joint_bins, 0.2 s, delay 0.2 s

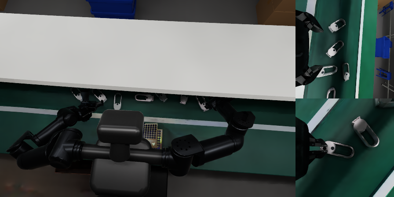R joints -53 -66 88 -76 -44 42 30, 372 -499 47, 5 5 -100, 64 -77 -1, 13. L joints 27 59 -8 -129 83 31 50, 329 301 133, 57 5 -82, 9 -100 0, 106. Camera 4 -113 1311, 30 4 -95, 7 -100 -2

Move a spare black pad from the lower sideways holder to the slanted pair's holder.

121 149 122 126 118 157 115 15 128 128 128 128 128 128 128 254
